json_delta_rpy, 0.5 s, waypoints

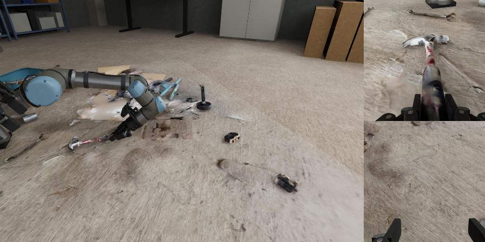R 378 -366 424, 48 0 -88, 3 -100 2, 88. L 584 75 44, -81 21 -55, 26 97 -1, 35. Camera 561 -932 688, 33 80 -50, 93 -38 0

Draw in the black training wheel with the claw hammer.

{"left": {"position": {"x": 1.6, "y": 1.1, "z": 26.7}, "rotation": {"roll": 0.5, "pitch": 1.3, "yaw": 8.1}, "grip": 0.00}}
